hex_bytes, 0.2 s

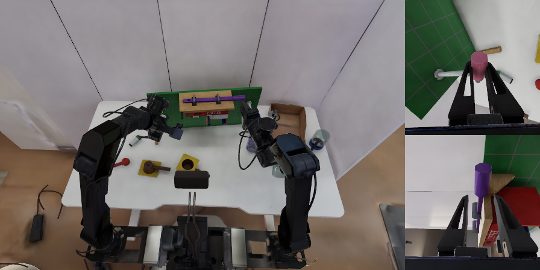R 161 734 645, -32 -1 95, 1 100 2, 34. L -160 797 577, 15 87 48, -35 50 -79, 16. Camera 992, 0 82 57, 100 0 0

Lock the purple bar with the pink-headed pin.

800800800800800800A298A55FA6BC9D8940452FFF
